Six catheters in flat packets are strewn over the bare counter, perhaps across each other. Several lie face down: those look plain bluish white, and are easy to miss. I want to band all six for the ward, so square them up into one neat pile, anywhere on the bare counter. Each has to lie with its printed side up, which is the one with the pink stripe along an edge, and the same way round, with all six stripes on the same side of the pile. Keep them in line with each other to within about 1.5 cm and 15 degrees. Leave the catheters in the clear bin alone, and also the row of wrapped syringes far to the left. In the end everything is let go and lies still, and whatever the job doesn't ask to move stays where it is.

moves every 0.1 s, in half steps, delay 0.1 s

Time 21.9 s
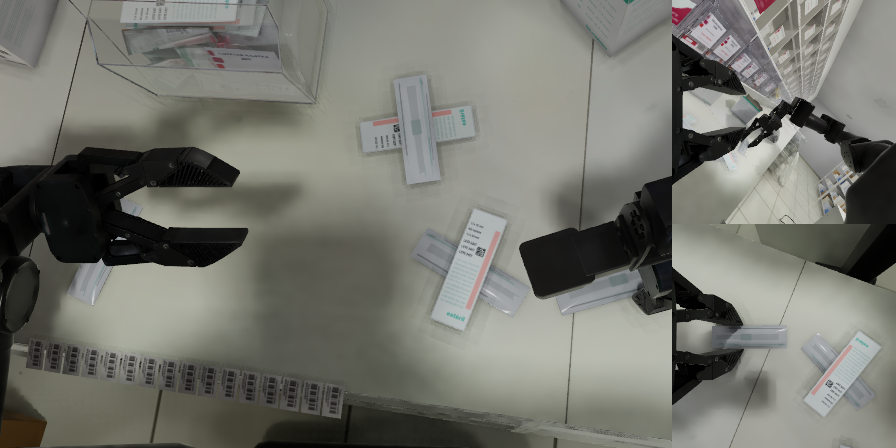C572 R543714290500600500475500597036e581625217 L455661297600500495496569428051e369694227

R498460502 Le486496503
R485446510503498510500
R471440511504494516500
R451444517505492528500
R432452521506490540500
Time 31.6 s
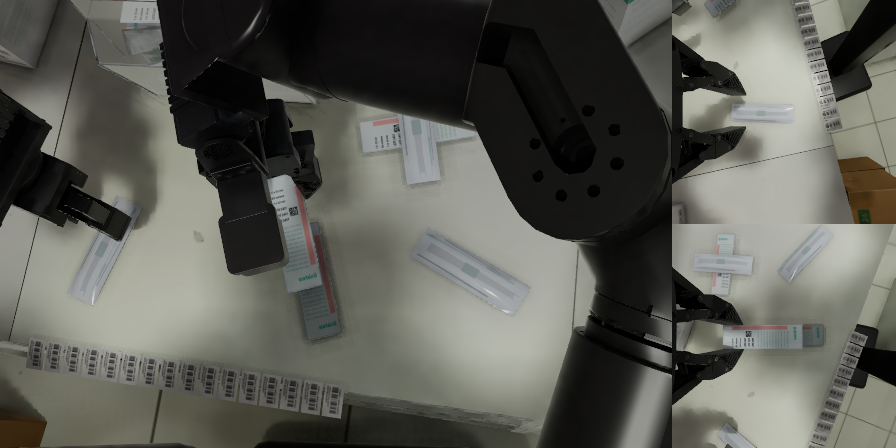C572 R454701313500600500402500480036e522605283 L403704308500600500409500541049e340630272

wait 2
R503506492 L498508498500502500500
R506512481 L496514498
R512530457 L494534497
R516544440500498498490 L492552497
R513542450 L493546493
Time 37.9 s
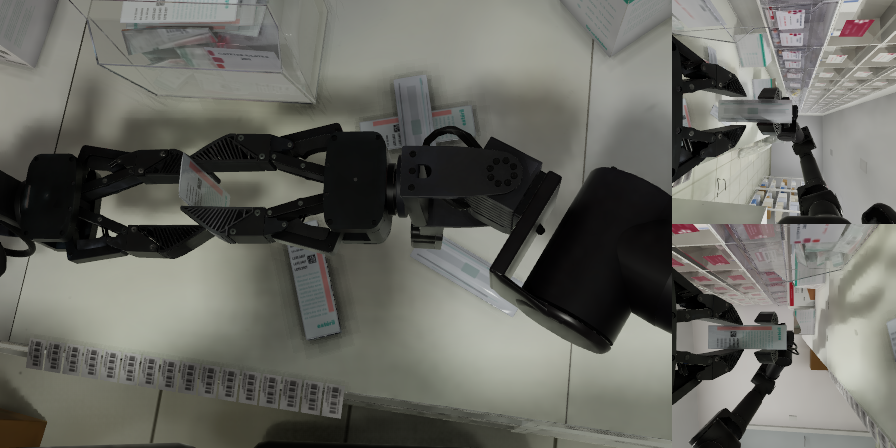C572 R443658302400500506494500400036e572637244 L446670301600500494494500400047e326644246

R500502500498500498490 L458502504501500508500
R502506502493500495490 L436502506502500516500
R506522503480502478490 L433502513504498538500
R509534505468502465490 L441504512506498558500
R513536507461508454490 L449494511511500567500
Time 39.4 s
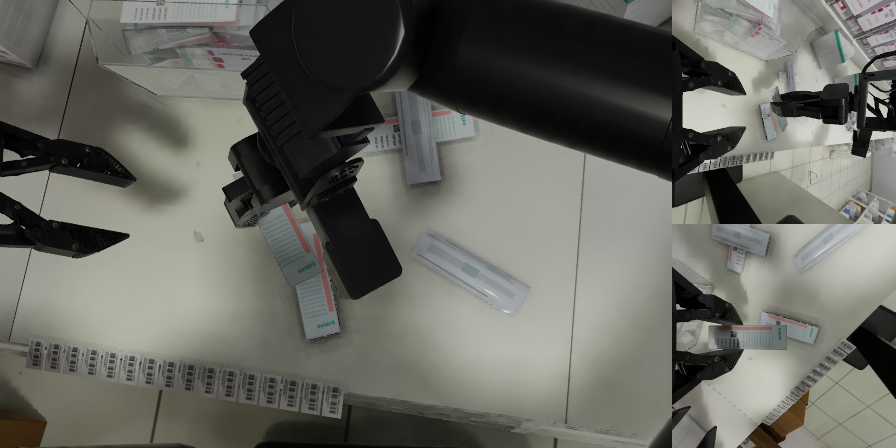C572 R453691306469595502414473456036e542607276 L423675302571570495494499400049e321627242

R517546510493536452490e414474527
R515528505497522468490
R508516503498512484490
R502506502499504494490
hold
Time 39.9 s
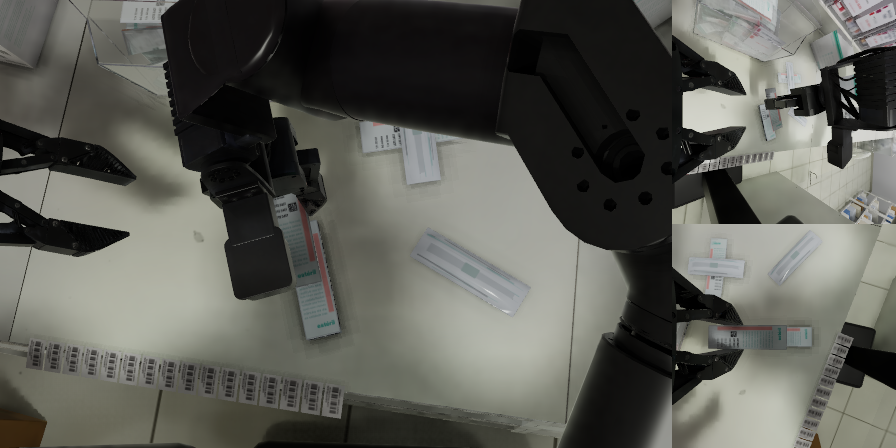C572 R456699308499600501402499479036e526602281 L424674302572570496494499400049e321627242

hold
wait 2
R503506488
R506512479
R512530457
R514544438
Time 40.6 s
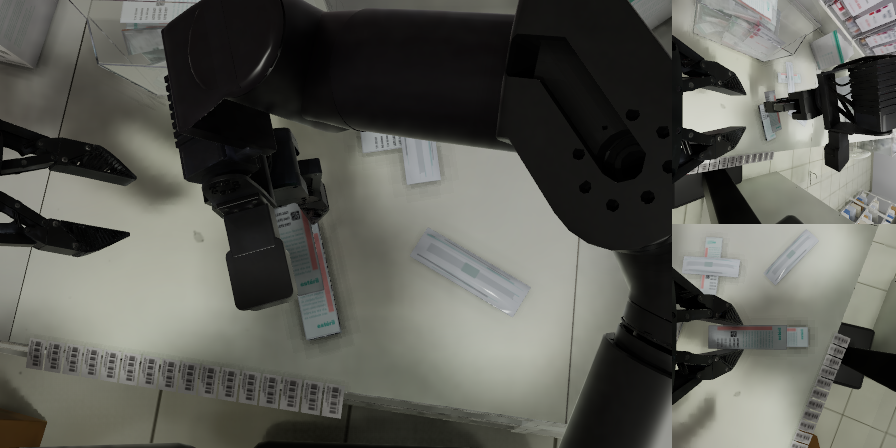C572 R457701305500600501402500480036e527603281 L424674302572570496494499400049e321627242

R511542447
R507532469
R503520490
R501512494e504518504
R500506498498500500516e504514502
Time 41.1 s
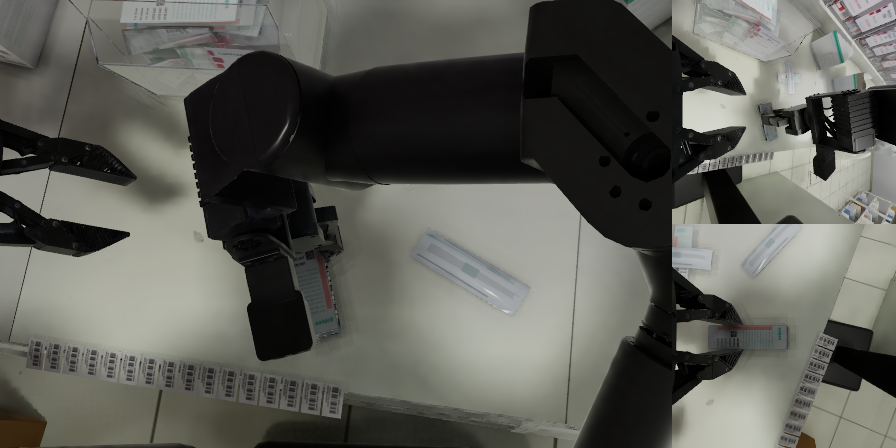C572 R459709297500600501402500479036e530605281 L424674302572570496494499400049e321627242

R498502496498500500516
R498492500500500500512 L506500499499500494500
R498486498500500500505 L514498501501500490500
R503466506 L542500498497500472500
R507450511 L568498493495500452500
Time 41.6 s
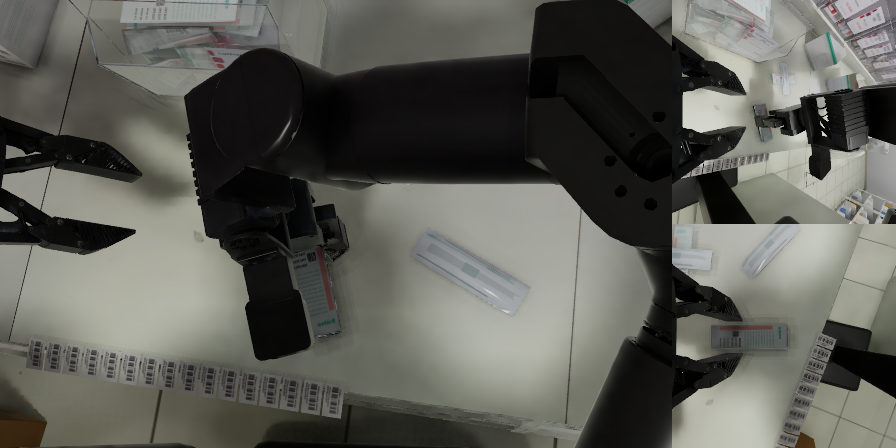C572 R459707297501600500402501479049e530606281 L427672303577564496494502400049e322628242

R523458546502504502500 L581506490490500441500
R539474572502506502500 L593508487489500435500
R560490599502510500500 L575514487489500451500
R570500614500512500500 L553518485489502467500
R576506619500512500500 L527508493496500482500
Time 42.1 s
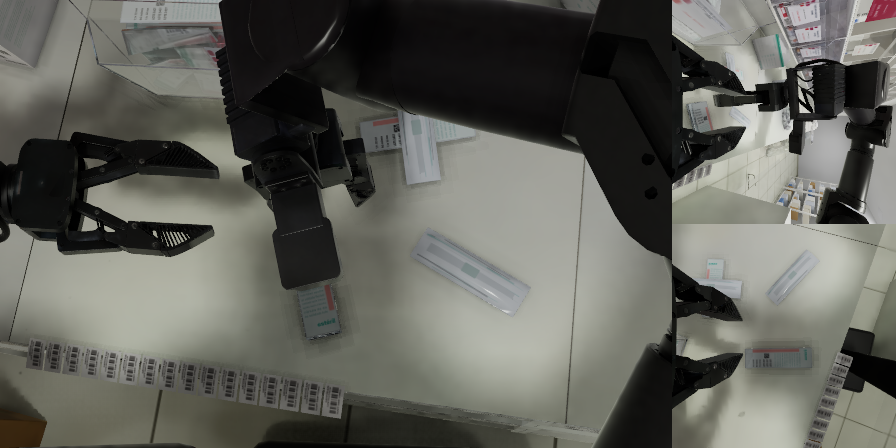C572 R468700313500600500402500483050e532604280 L447670302598520495494501400049e324638246

R576510619500512500500 L509512493495500494500e506522499
R567508606500510500500 L500506498e502512496
R560508595500510500500 L500506498
R538508563500508500500 L498506498
R520508536 L498504498
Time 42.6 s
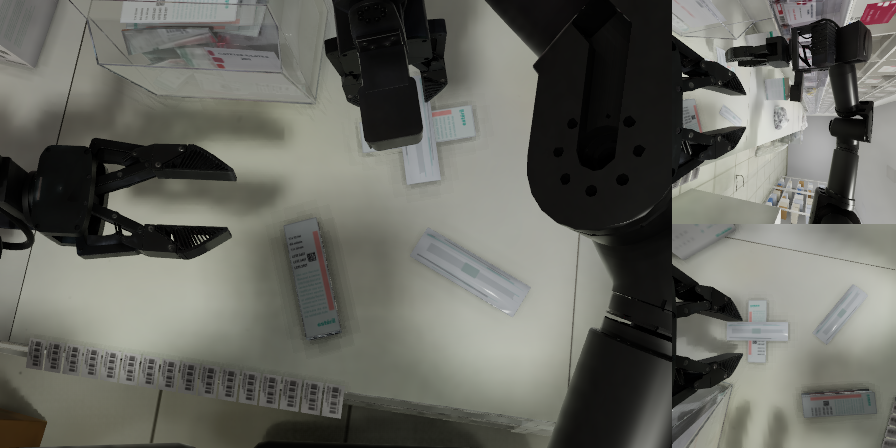C572 R486701339500600500400500490050e525612284 L450671301599515494494500400049e326642247

R505504514
R500502504e500514502
Re506510499
R498504496
hold
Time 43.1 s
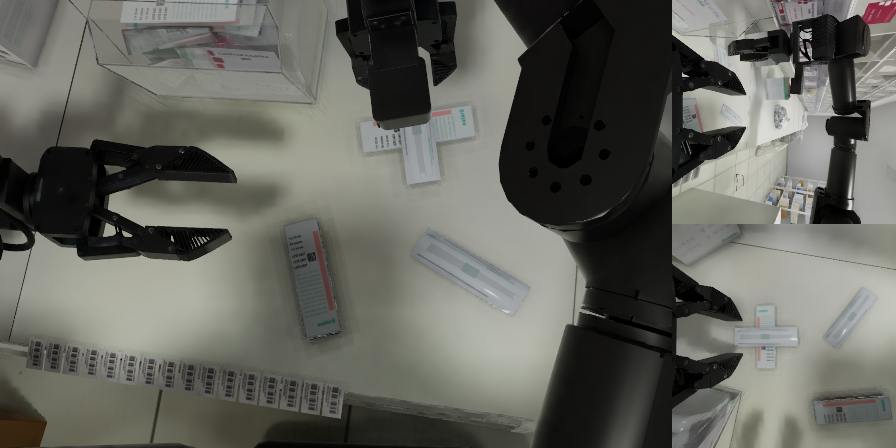C572 R487701342500600500400500492050e522616285 L450671301599515494494499400049e326643247

hold
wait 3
R500510500 L510498499501500494500
R500518502 L520498500501500486500
R498538502500498502500 L534498497498500480500
R496556500 L540502494496502476500
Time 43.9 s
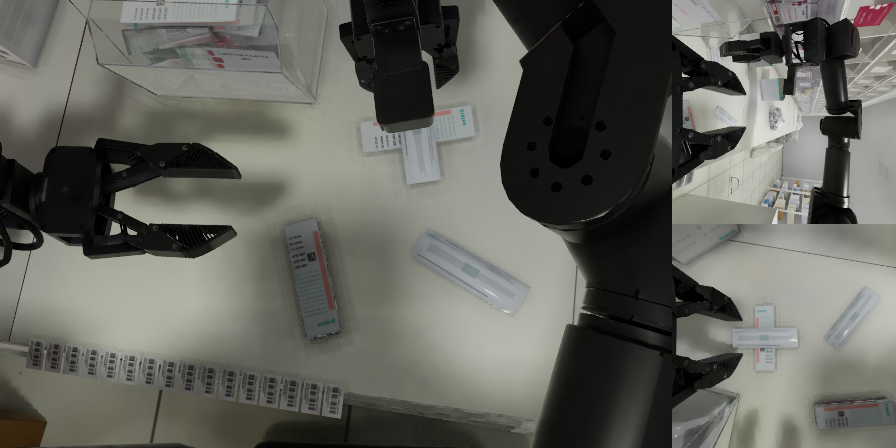C572 R488704343500600501400500492050e522617285 L452670301599509495495501400049e327645248

R496552496 L527502493496502484500
R496538496 L512506495
R498520500498500500496
R498510500
R498504500500500500478
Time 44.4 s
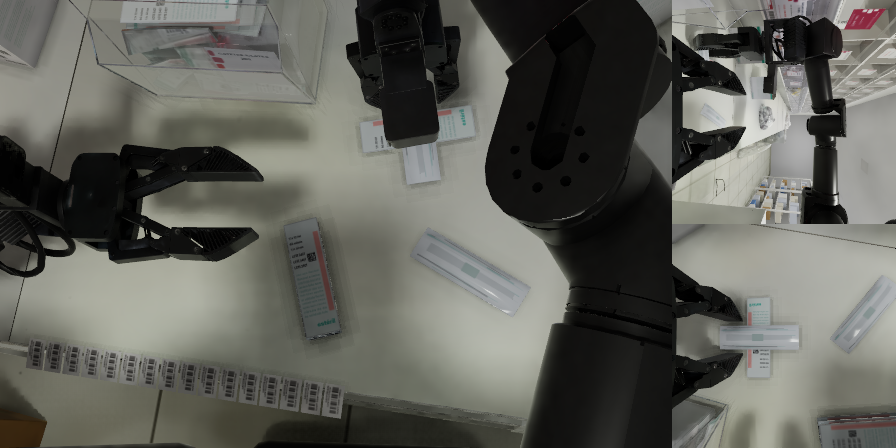C572 R487713342500600500400500491048e520622286 L456670301600500494494500400049e330650250

R500502500500500500480
R500500500500500500485
R500498500500500500492
R500486498500500500492
R500472500500500500492e510496499
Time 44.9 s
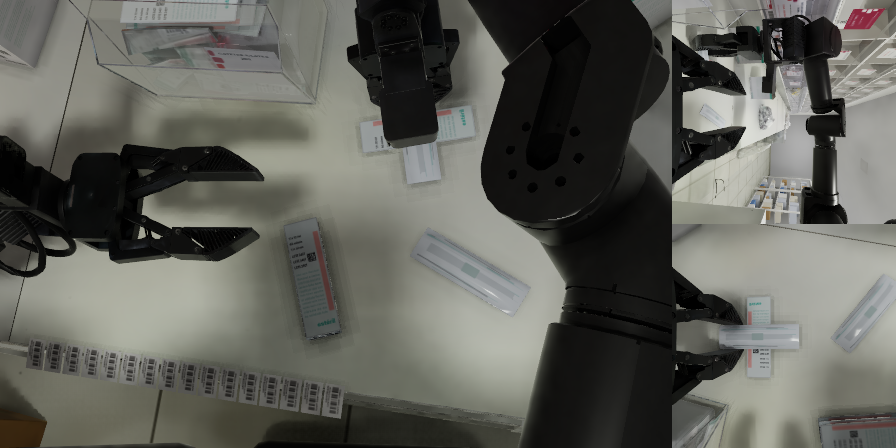C572 R487714342500600500400500491036e520622285 L456670301600500494494500400049e330650250

R498450498503494506490e524484496
R489440491501490514490
R483434476505474530490
R474434464508462543490
R469430453515454555490
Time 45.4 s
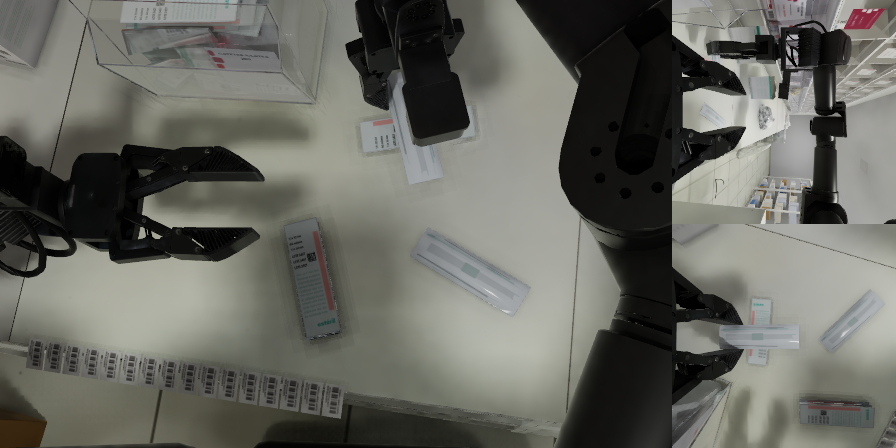C572 R485702338486599501404486476036e530619282 L456670301600500494494500400049e330650250

R458430444520450562490
R460432438526450564490e623534423
R458432438532452563490e618530410
R463432429542452562490e616534390
R466432423547454564490e606538377
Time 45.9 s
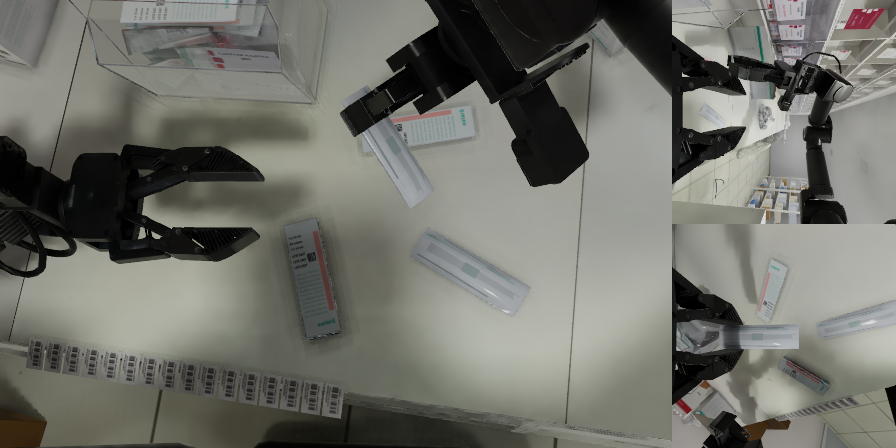C572 R475685326436577505441455434036e557624266 L456670301600500494494500400049e330650250

R472442420546462558490
R471448429548470556490
R473450428550476555490
R475454428550482555490
R478464438543488550490
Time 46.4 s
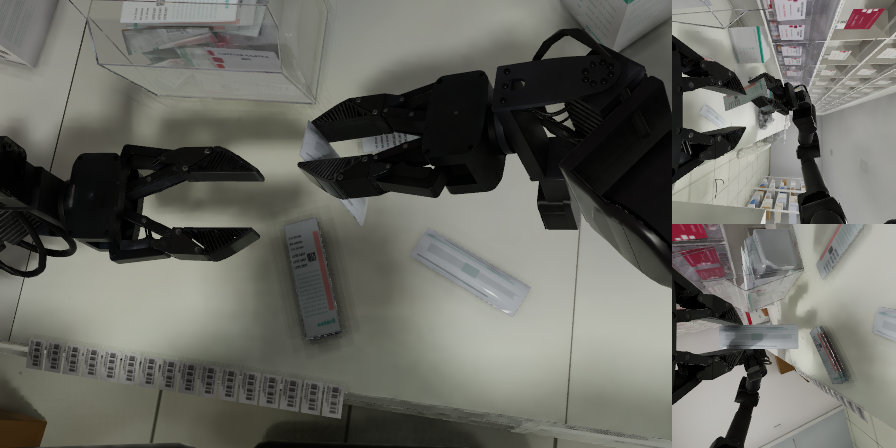C572 R467666310404528507487478403036e576632238 L456670301600500494494500400049e330650250

R481472446536492543490
R486486463521498526490
R492498481507500513490
R497500492503500506490
R500502498
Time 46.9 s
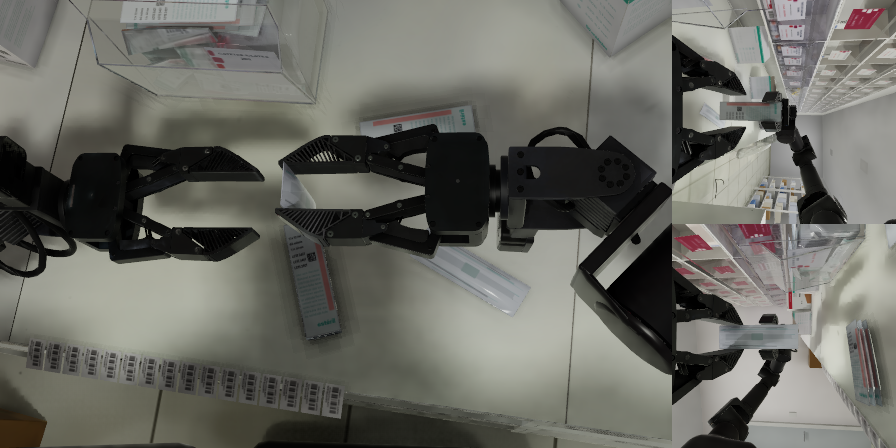C572 R463659300400500505495500400036e577637230 L456670301600500494494500400049e330650250

hold
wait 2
L508500499
L514500497
L531502493
L547502491
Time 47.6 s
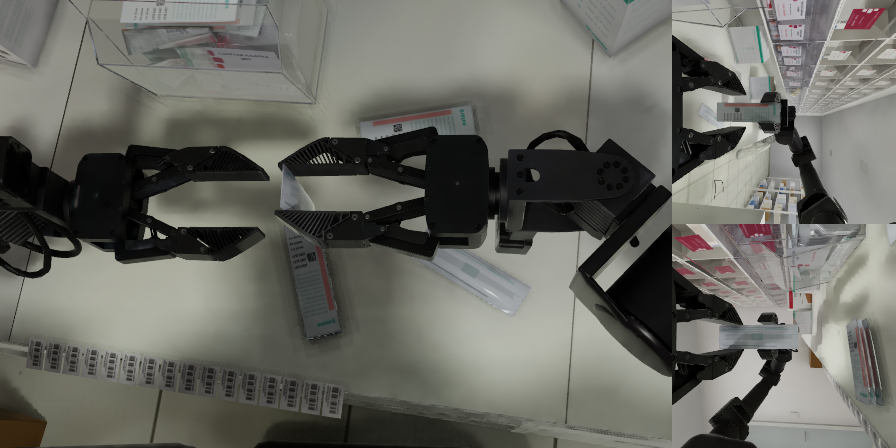C572 R463660300400500505495499400036e577637230 L458670301600500495495500400049e331651251

L545498491
L534496495
L518498498500500502496
L510498499
L504496500502500500478
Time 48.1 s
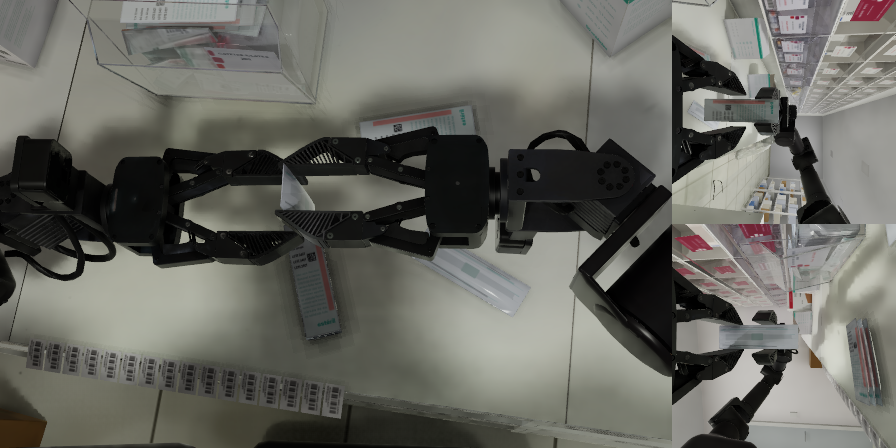C572 R463660300400500505495499400036e577637230 L466671299600500495495499400048e334654254

L502498500502500500480
L500500500500500500485
L500500500500502500492
R500500500500500500515 L500500500500502500492
R500498500502500500515 L500498498500500500492
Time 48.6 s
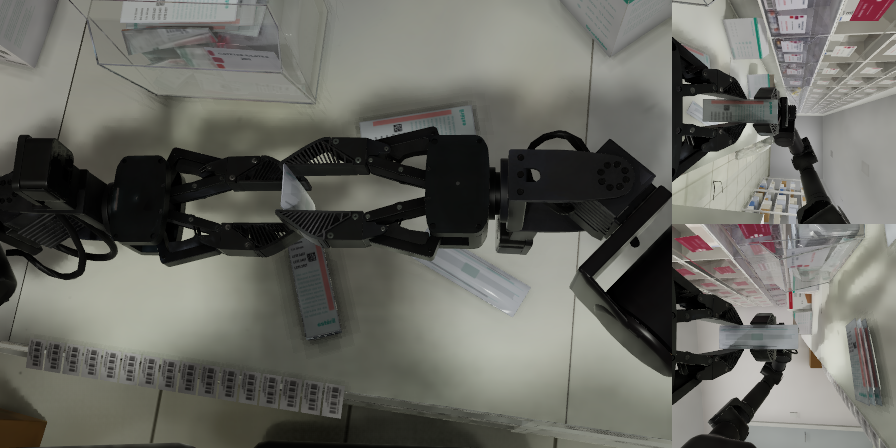C572 R463660300400500506494499400037e578637230 L467671300600500495495499400036e334654254

R508498499502500500512 L500498500
R516500500500500500505
R538506498497500494500 L498504502504500504490
R558512496495500488500 L498504500507500507490
R558524500489502471500 L496514502520502522490
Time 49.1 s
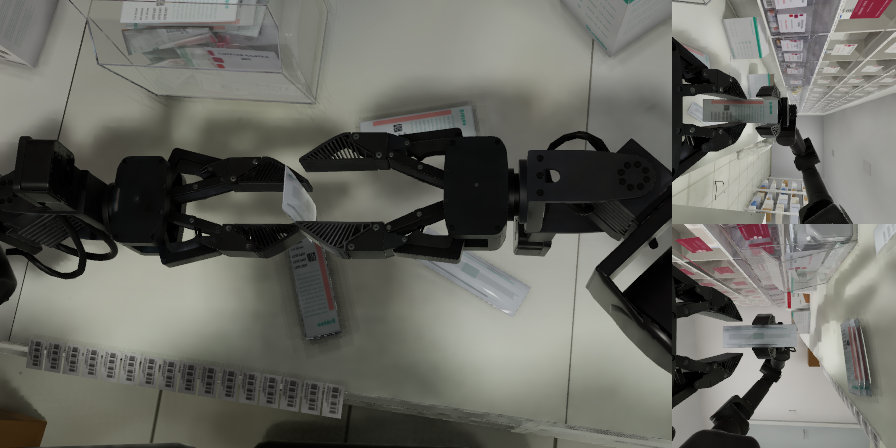C572 R468661299400502505495498400049e578635228 L467671299600502494494501400036e334653255

R548536501486504459500 L492520505534502535490
R536534498485504451500 L489520509545508546490
R532544497482504443500 L489524509554514555490e500466522
R528538497484506441500 L489518513556522557490e514474535
R526538499484508443500 L493516509552526557490
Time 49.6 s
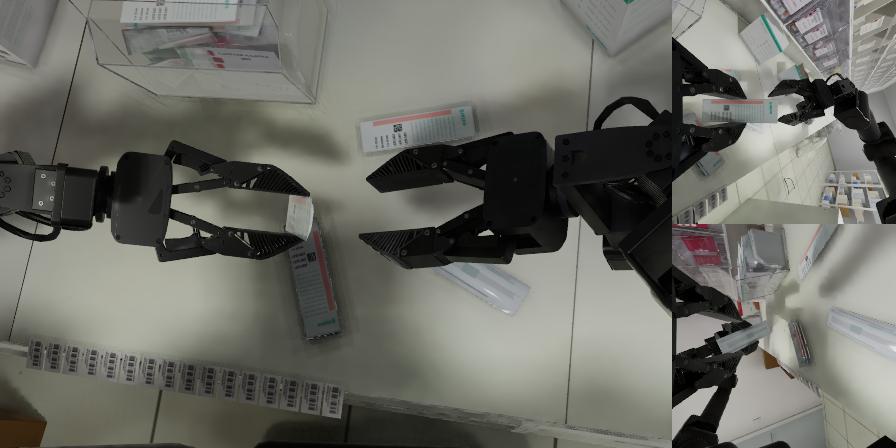C572 R480674298411545505486484402049e580627225 L463681300590544494479530407036e334645259

R524538498486510443500 L497518508550532555490
R524540498486510443500 L498520504546540556490
R522538498488510443500 L496524504540544558490
R522540500488512443500 L498522504536546559490
R524540500490514443500e435472617 L499524506528550560490e596470577
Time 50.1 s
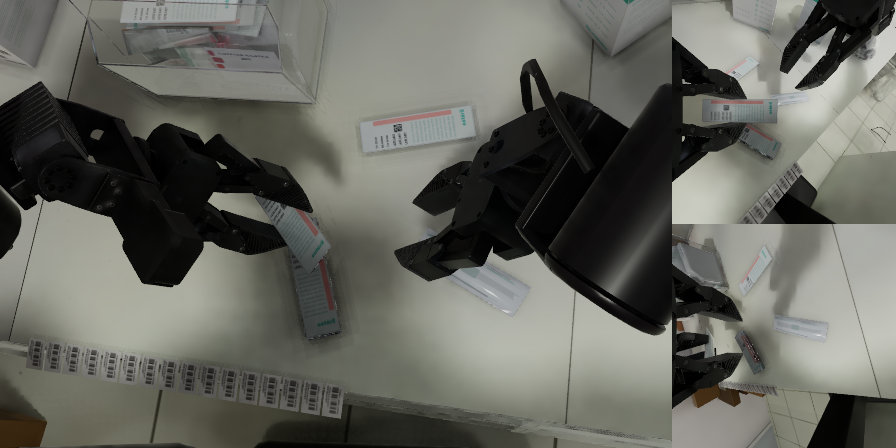C572 R489688297448585503464481409049e574626243 L459690302551586496431538438036e346638275

R524542502492516442500e425450612 L497526506524552560490e607472570
R532542503494516442500 L502526504515546551490
R537544504494516440500e412416585 L500522504509540545490
R533534505495514452500e426418562 L501512506507526529490
R531520509501510466500e449436535 L506506503503514514490
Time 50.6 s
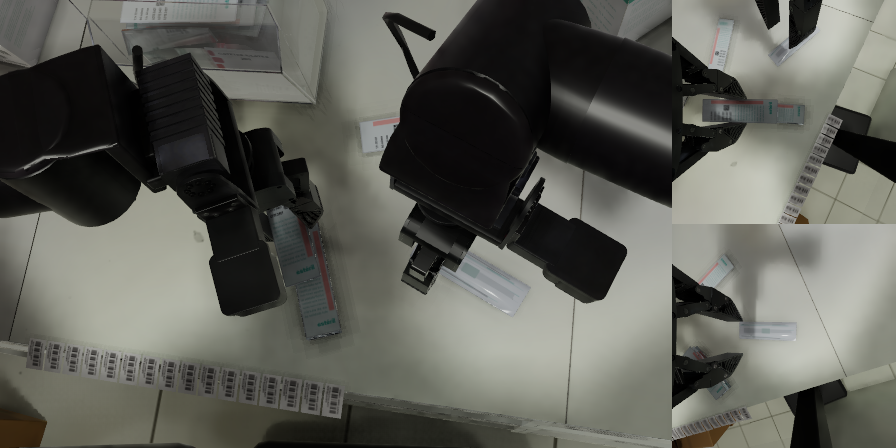C572 R494699295489599500447494415049e558616266 L457697303505600499403504475036e368631289

R519506506502504484500 L502502502501506506490
R506500503 Le506472503
R500498504 Le502474502
Re496486500 L500496504
Re498486498
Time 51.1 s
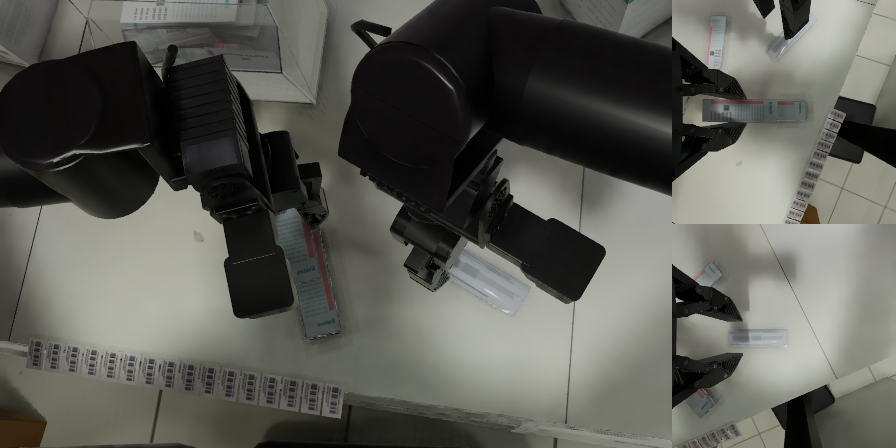C572 R497701296500600500444500417049e552609269 L457697303500600500402500480036e372626290

R502498502
hold
hold
hold
hold
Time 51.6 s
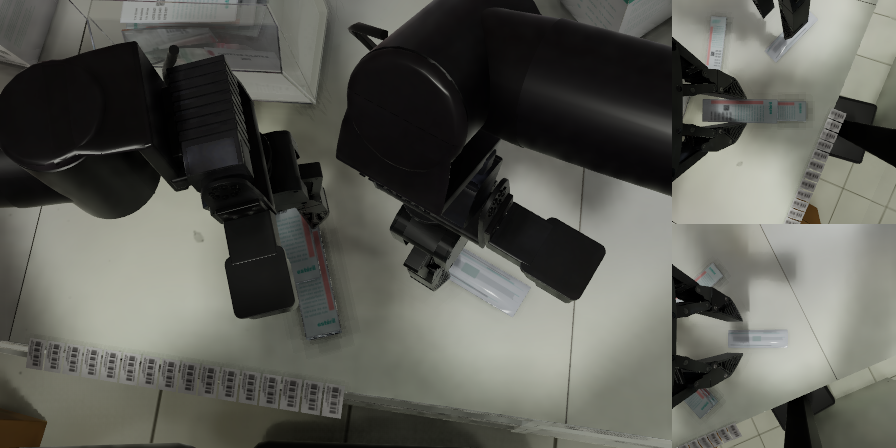C572 R497701296500600500444501417049e552608269 L457697303500600500402500480036e372626290

hold
hold
R498510500 L501506490
R498520500 L504512480
R496546496 L510530455
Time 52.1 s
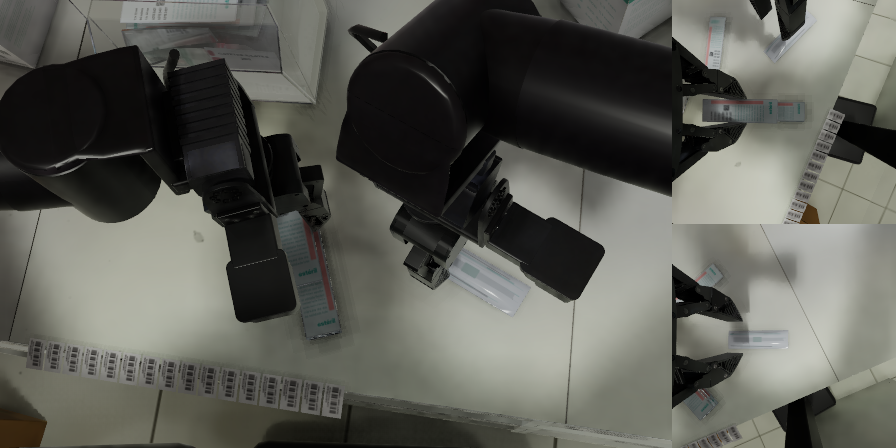C572 R497702297500600501444501417049e552608270 L457698302500600500402500479036e372627291

R495568494e493522511 L514546436
R497560488e493512509 L509546445
R501540490 L503536468
R500522496498500500496 L501520488
R500514496 L499510494
